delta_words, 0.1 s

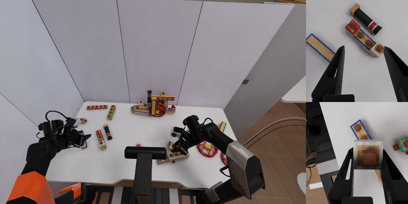R 132 660 294, -59 81 0, 32 23 92, 31. L -343 623 352, 22 70 68, 95 0 -30, 52. Camera 808, 3 72 70, 100 -4 0

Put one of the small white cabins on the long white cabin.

R right 1 down 10 tipaway 3 ccw 8 tipright 2 close 31 L open 1
